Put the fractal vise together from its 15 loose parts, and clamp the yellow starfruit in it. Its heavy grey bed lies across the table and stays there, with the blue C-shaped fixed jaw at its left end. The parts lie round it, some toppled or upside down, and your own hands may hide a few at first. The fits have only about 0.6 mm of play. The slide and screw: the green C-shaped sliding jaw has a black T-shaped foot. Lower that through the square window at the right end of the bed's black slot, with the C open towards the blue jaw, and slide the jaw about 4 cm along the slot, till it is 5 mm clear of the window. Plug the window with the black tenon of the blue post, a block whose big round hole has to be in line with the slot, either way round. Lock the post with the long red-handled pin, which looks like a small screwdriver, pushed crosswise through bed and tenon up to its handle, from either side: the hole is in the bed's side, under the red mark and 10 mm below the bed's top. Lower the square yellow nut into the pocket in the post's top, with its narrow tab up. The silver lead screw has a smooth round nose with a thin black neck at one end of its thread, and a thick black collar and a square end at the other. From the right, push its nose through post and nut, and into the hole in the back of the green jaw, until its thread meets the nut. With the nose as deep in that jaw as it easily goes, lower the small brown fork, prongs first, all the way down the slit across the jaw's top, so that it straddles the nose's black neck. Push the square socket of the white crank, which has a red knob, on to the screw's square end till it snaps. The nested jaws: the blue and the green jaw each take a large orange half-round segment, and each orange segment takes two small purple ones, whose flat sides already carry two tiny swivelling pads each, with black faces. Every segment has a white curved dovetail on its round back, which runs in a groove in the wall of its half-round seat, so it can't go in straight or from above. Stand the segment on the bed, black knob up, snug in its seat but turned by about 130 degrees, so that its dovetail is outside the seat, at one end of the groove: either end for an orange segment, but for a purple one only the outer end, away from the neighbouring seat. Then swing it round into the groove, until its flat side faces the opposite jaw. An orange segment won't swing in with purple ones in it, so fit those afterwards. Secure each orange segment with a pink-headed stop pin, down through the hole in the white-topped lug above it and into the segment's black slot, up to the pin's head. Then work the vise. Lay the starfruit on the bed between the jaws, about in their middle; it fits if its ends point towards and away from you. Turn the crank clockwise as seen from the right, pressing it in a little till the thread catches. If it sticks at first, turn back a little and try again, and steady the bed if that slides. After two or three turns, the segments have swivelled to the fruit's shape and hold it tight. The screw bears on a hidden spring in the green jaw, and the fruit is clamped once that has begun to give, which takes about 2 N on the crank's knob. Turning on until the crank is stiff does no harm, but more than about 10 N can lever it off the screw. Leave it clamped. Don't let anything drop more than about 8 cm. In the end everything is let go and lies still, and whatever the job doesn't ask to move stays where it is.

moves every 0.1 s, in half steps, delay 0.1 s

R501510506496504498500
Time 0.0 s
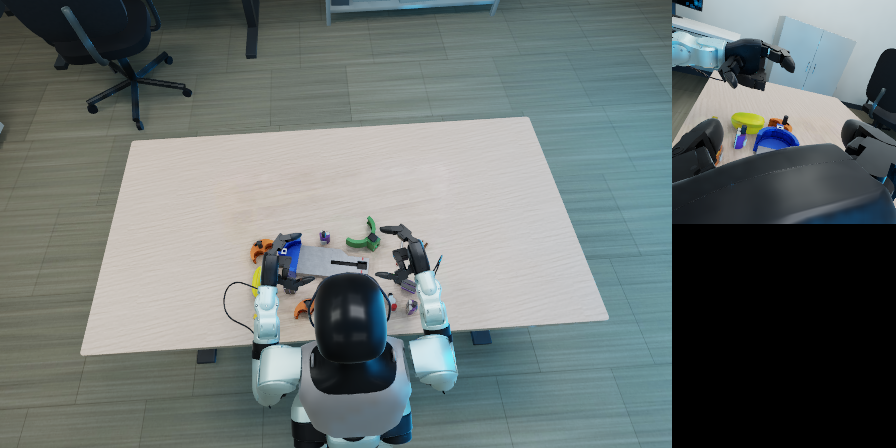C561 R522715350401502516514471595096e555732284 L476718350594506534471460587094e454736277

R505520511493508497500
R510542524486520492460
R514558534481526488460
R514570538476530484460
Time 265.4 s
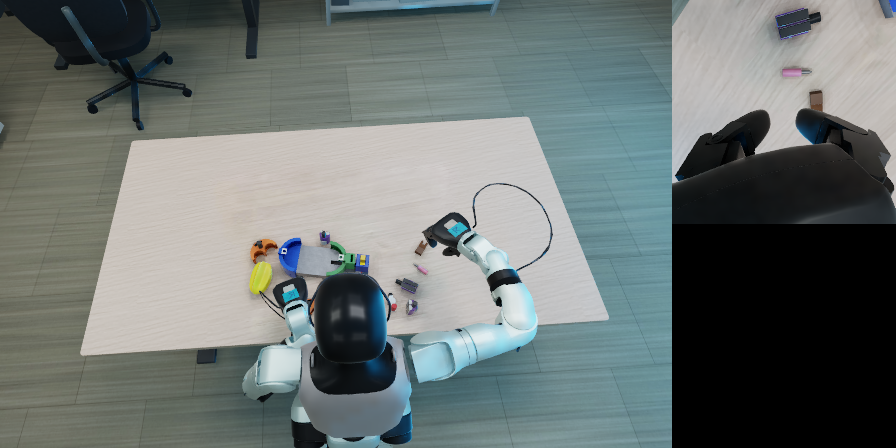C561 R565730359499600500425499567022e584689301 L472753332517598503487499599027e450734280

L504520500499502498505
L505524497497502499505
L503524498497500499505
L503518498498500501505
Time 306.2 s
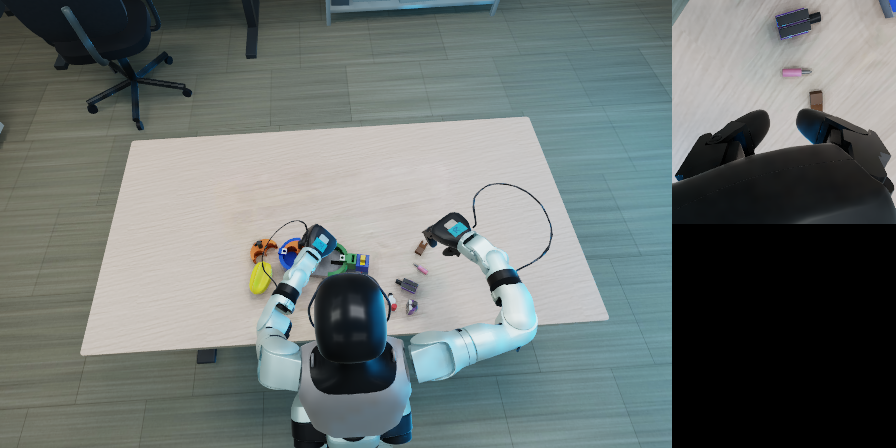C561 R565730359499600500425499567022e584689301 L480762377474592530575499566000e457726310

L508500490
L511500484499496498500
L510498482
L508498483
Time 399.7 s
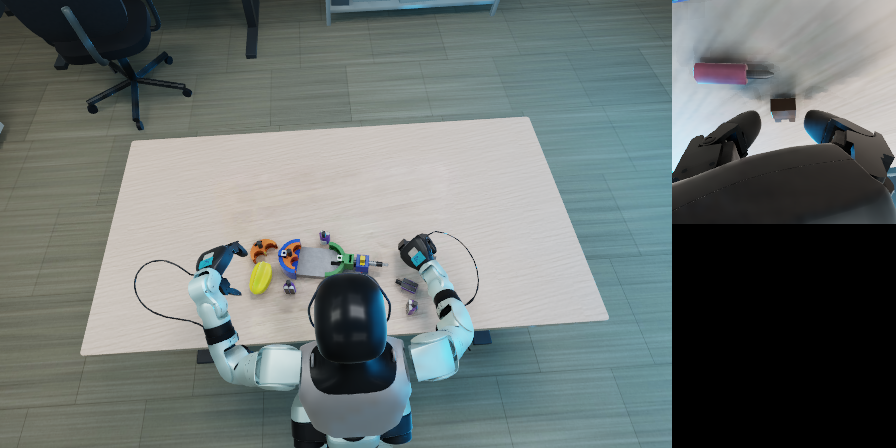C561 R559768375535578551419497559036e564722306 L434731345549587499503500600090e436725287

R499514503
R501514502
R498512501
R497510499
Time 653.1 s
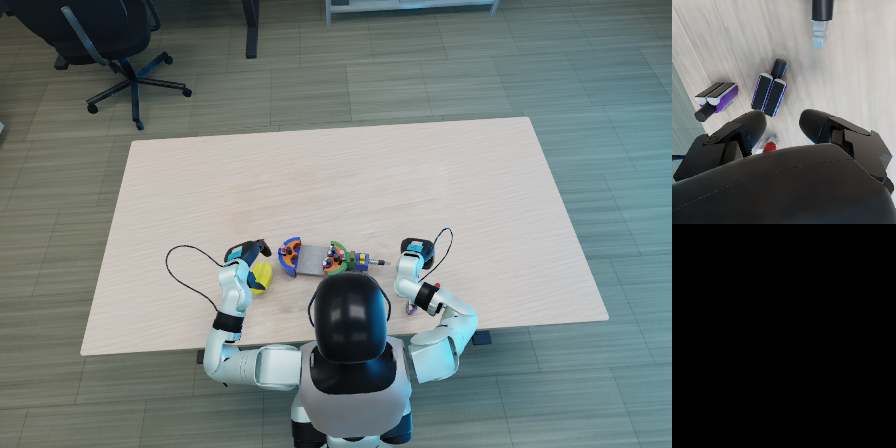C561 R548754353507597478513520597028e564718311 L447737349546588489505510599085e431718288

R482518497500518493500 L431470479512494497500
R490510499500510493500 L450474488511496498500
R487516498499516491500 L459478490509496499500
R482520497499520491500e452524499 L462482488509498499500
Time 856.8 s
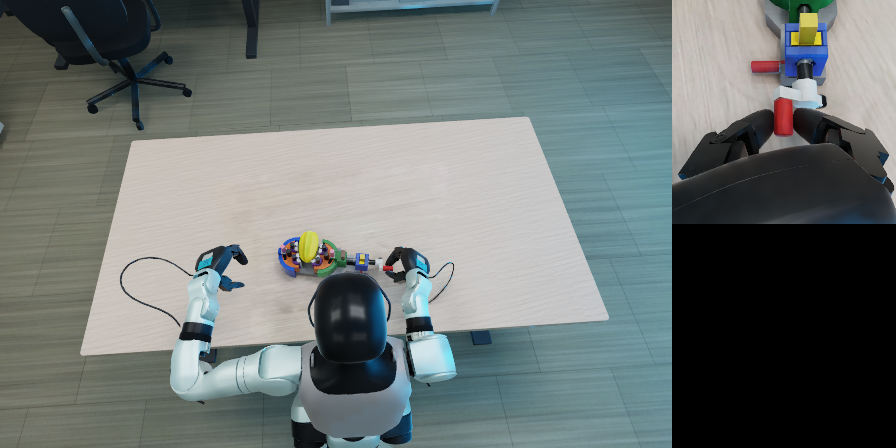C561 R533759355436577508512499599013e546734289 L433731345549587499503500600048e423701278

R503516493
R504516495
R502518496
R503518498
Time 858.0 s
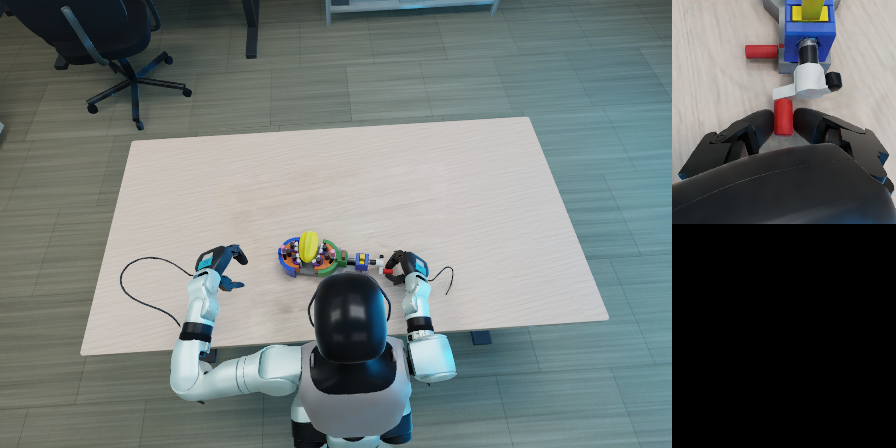C561 R533766356437577508512499599013e546734289 L433731345549587499503500600049e423701278

R505512509
R505512511
R505510511
R506508513
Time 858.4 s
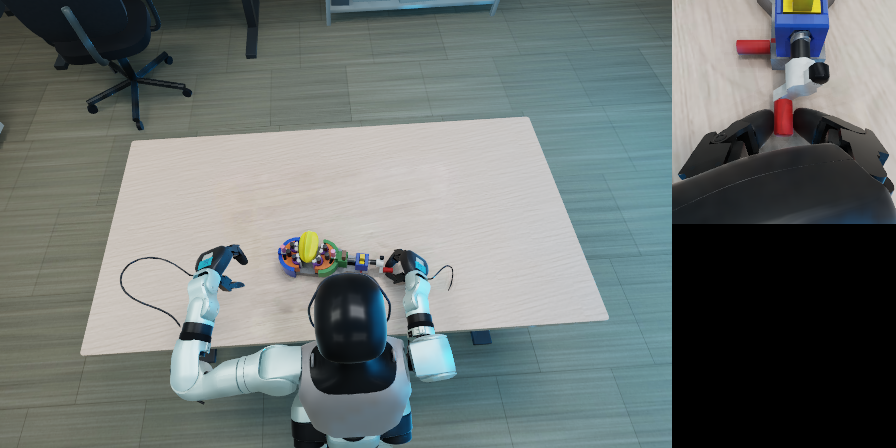C561 R533768358437577508512499599013e547734292 L433731345549587499503500600049e423701278

R506506513
R507506515
R505504516
R505502516
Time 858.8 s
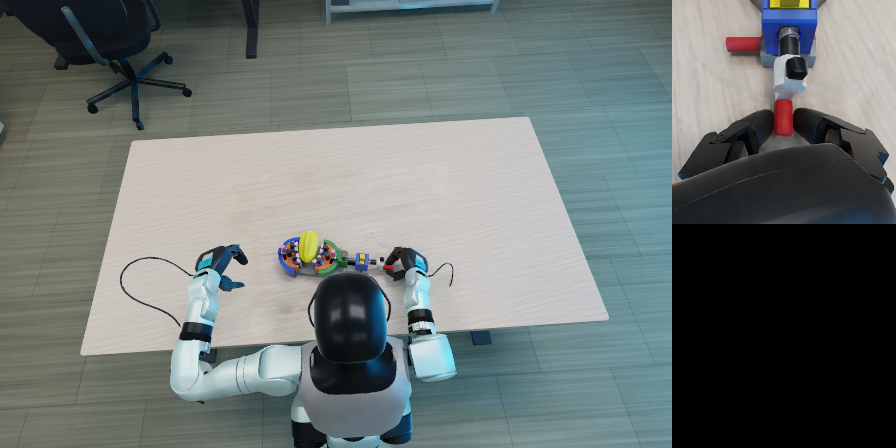C561 R534769360437577508511500599013e547733294 L433731345549587499503500600049e423701278

R507500515
R507498515
R505494516
R505494516
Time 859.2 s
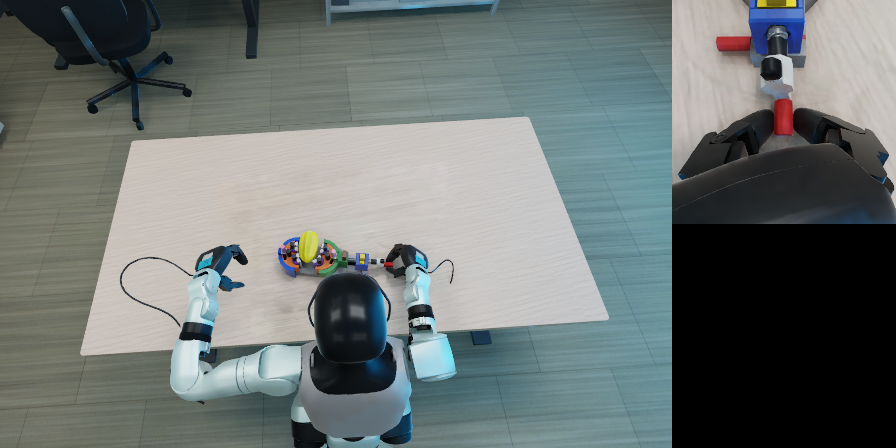C561 R534769362437577507511500599013e547732297 L433731345549587499503500600049e423701278

R507490515
R507488515
R506486513
R506490510
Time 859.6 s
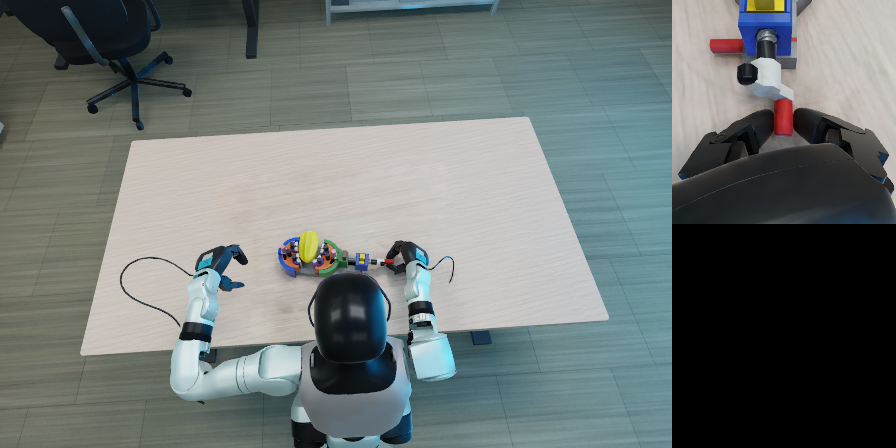C561 R535768364437577507511500599013e547732299 L433731345549587499503500600049e423701278

R504494507
R504494507
R503496505
R505496504
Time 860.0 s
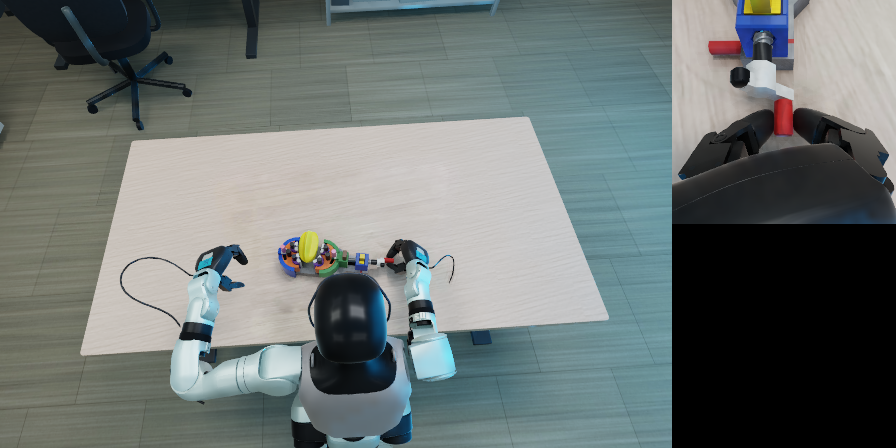C561 R535767365437577507511500599013e548731299 L433731345549587499503500600049e423701278

R505496504
R503496505
R502498503
hold
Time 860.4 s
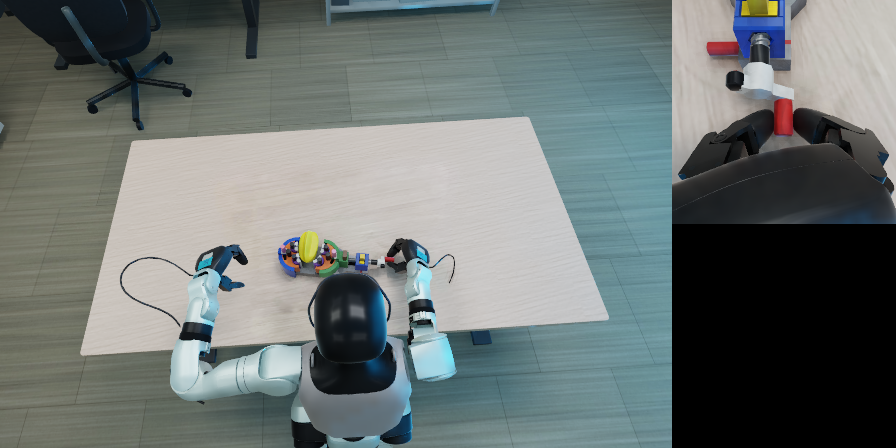C561 R535767365436577508512500599013e548731299 L433731345549587499503500600049e423701278

hold
hold
R504496502
R503490505
R505486509
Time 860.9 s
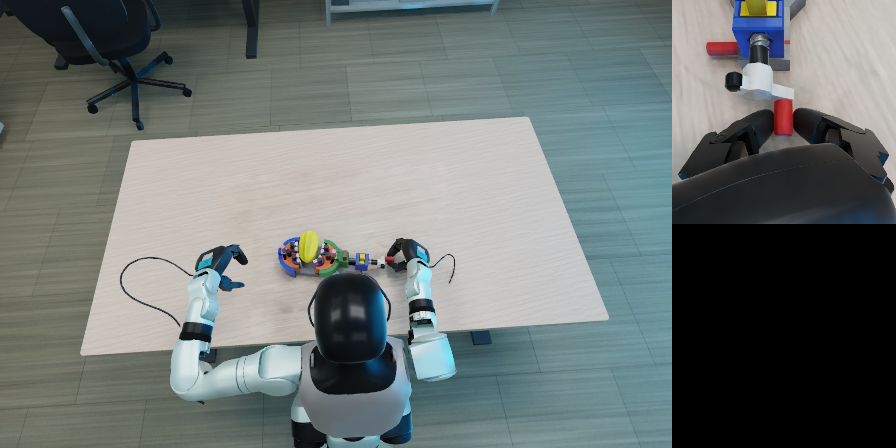C561 R535766366436577507512500599013e548731300 L433731345549587499503500600049e423701278

R504488507
R504488507
R502486503
R502484503
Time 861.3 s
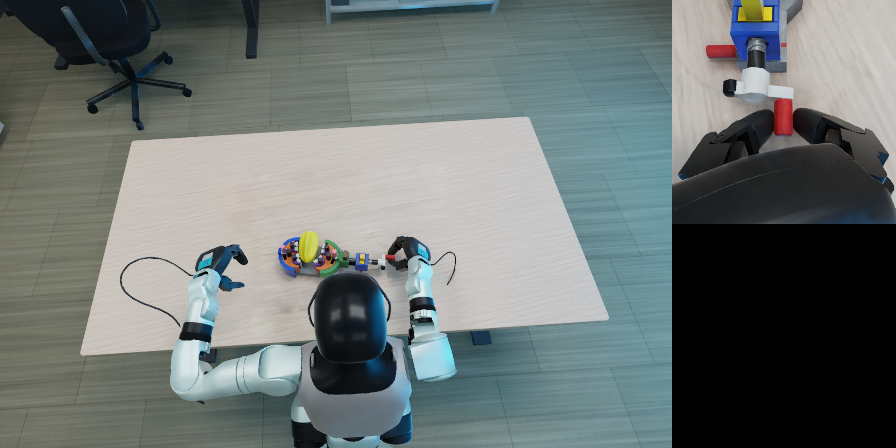C561 R535765366436576507512501599013e548731301 L433731345549587499503500600049e423701278

R504482502
R502482499
R502484499
R502486496
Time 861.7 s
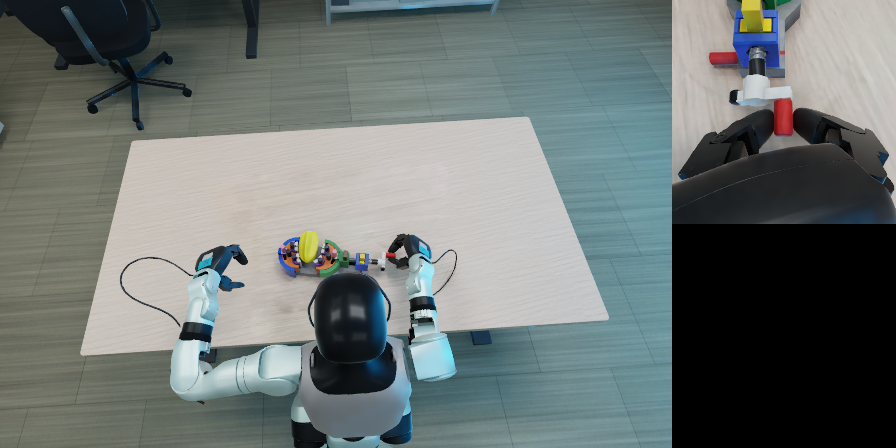C561 R536762367435576507512501599013e548731300 L433731345549587499503500600049e423701278

R503486493
R503486493
R502488492
R501488490
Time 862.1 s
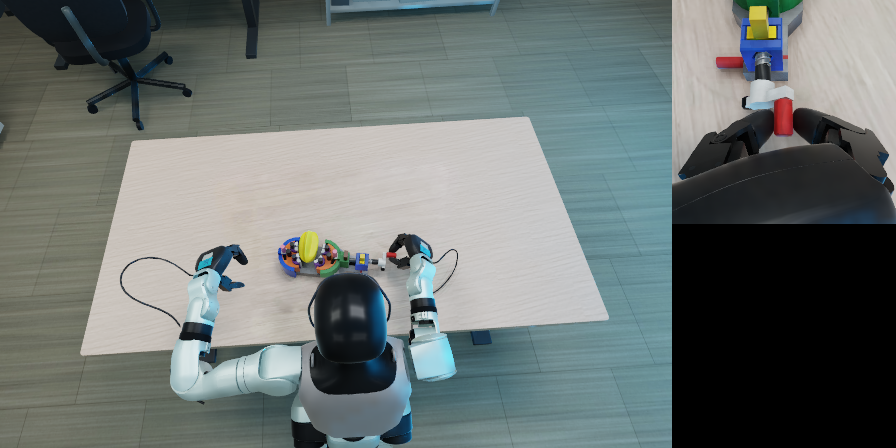C561 R536759366435575507512501599013e548731299 L433731345549587499503500600049e423701278

R500490488
R500490488
R499492487
R499492487
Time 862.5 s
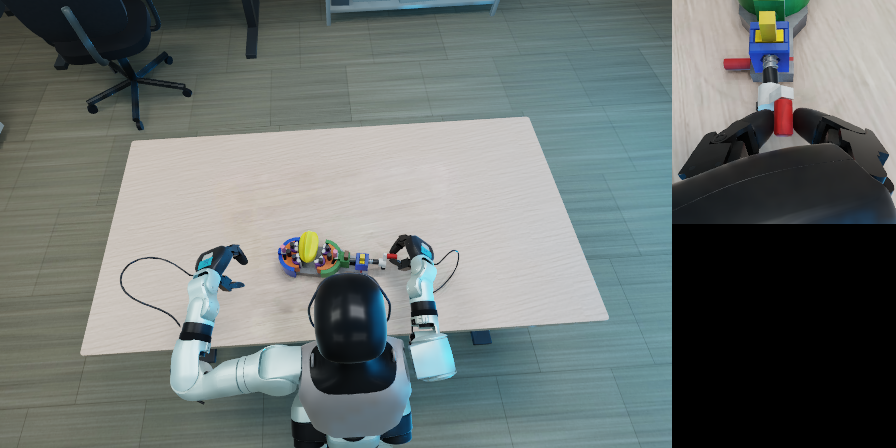C561 R536758364435576507512501599013e549732298 L433731345549587499503500600049e423701278

R498494485
R498496485
R498498485
R498500485
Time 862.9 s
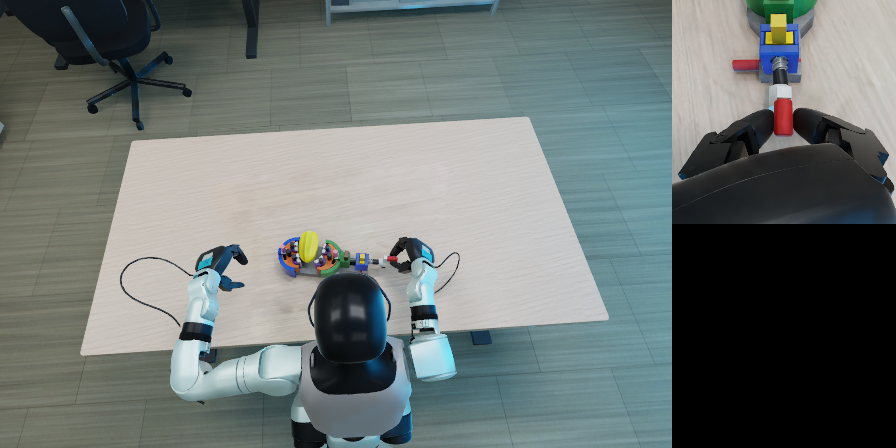C561 R536757361435576507512501599013e549733295 L433731345549587499503500600049e423701278

R498500482
R498502485
R498504485
R498506485
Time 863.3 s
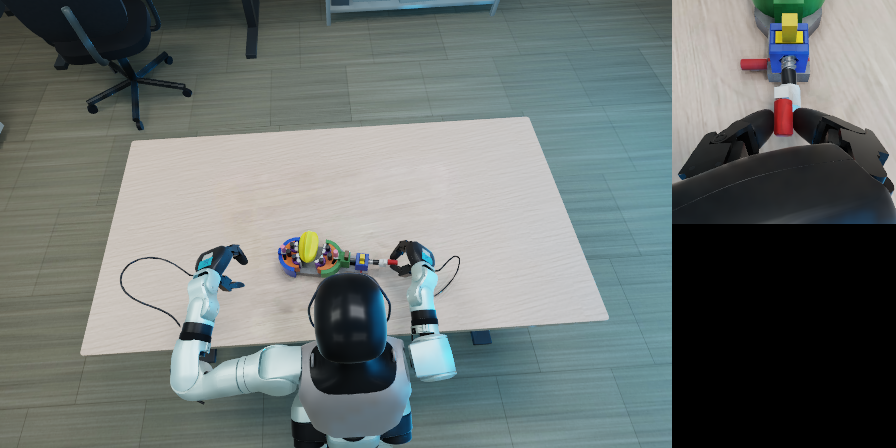C561 R536757359435576507512501599013e549733293 L433731345549587499503500600049e423701278

R498506485
R499508487
R499510487
R498510489
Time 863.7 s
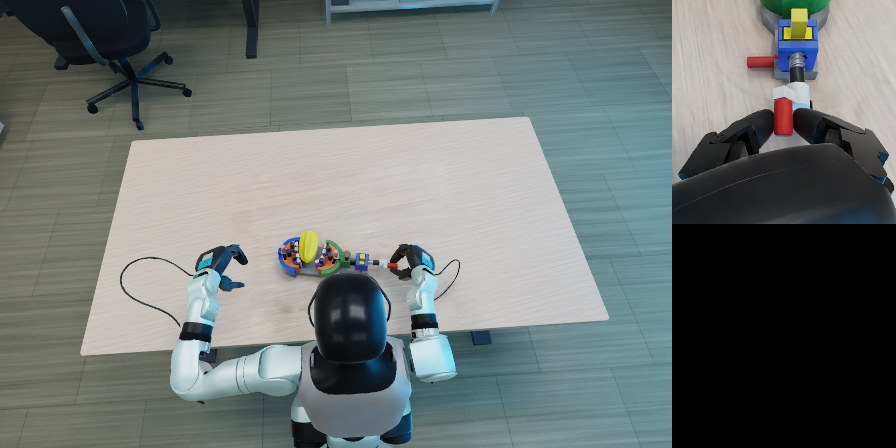C561 R536758357435576507512501599013e548733290 L433731345549587499503500600049e423701278

R497508492
R497504495
R498504497
R498504497
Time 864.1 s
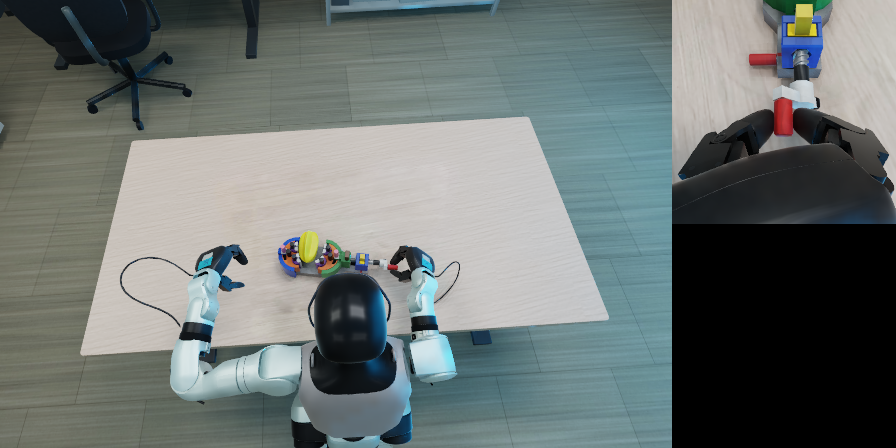C561 R536759356436576508512500599013e548734289 L433731345549587499503500600049e423701278

R498504497
R498504497
R498502497
hold
hold
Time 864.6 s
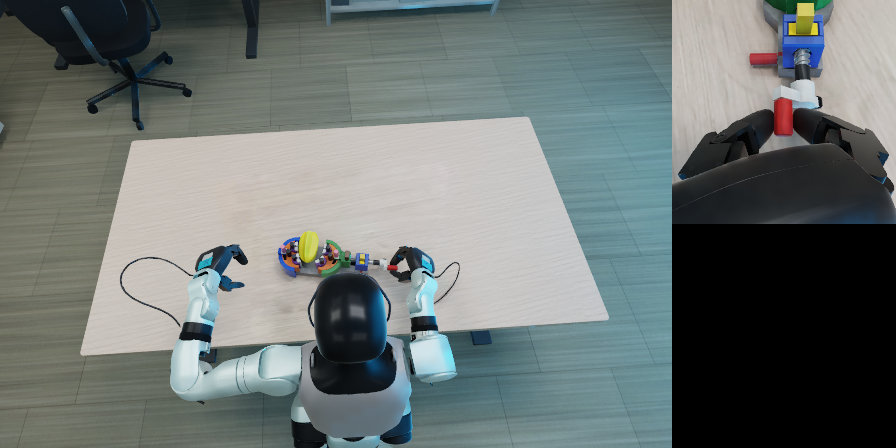C561 R536759356436576508512500599013e548734289 L433731345549587499503500600049e423701278

hold
hold
R502504496
R503510493
R505514492
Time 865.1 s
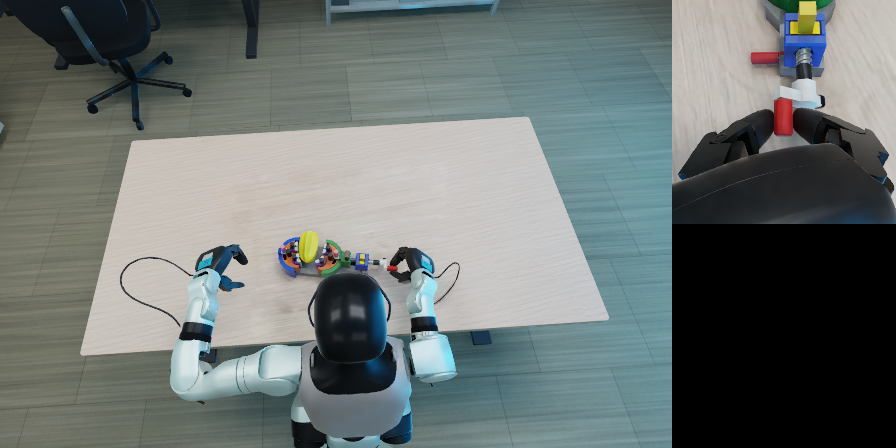C561 R536760355436576508512500599013e548734289 L433731345549587499503500600049e423701278

R504512495
R504514495
R503514498
R503514498
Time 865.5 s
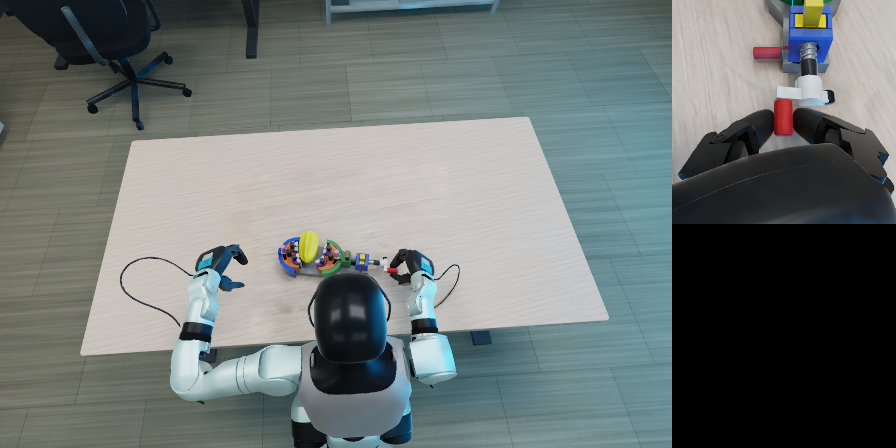C561 R536761354437577508511499599013e548734288 L433731345549587499503500600049e423701278

R503516498
R504518500
R504516500
R506516501
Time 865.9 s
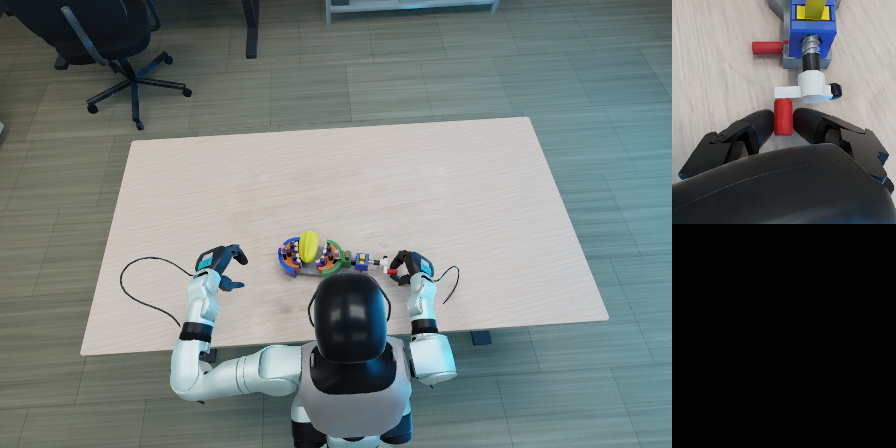C561 R536764354437577508511499599013e548734288 L433731345549587499503500600049e423701278

R505516504
R505514504
R505514504
R506514506
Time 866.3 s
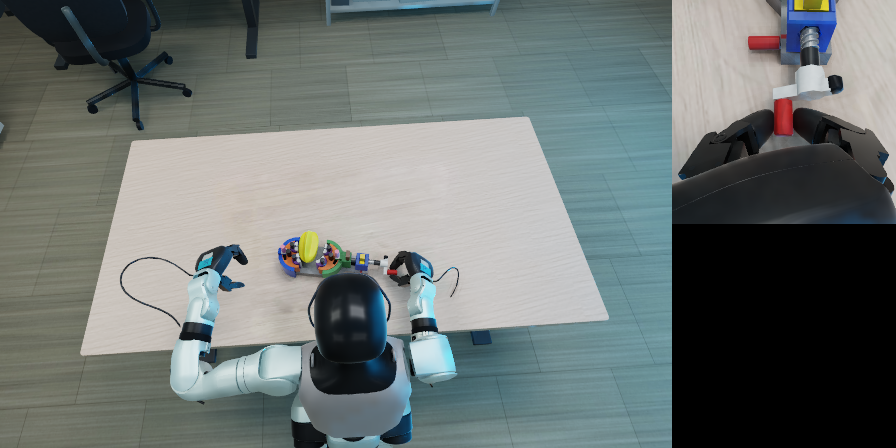C561 R536766355437577508512499599013e548734288 L433731345549587499503500600049e423701278

R506512506
R505510509
R507510512
R506510510
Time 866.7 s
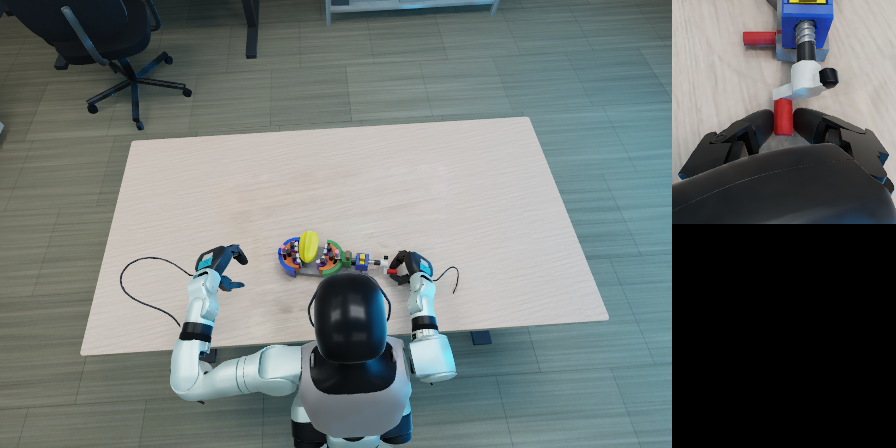C561 R536767356437577508511499599013e549734290 L433731345549587499503500600049e423701278

R506506506
R506502501
R506502501
R506502501
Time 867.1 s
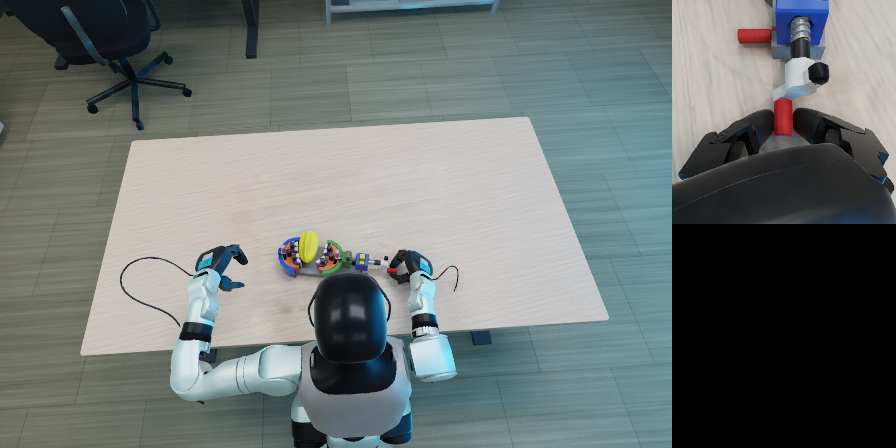C561 R537768357437577508511500599013e549733291 L433731345549587499503500600049e423701278

R506502501
R506500501
R506500501
hold
